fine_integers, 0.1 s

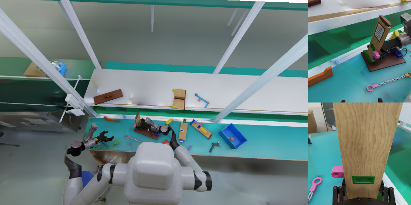R 412 154 78, 30 92 -27, 95 -31 0, 64. L 268 364 164, 56 -55 -62, -58 -80 18, 69. Camera 12 8 1196, 49 1 -87, 6 -100 2
41243,15384,7779,-16668,-12043,-12673,6393,26783,36424,16443,24122,-6716,10637,6865

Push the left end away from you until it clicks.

41244,15305,7211,-16708,-12064,-12640,2319,26781,36399,16446,24127,-6723,10641,6927
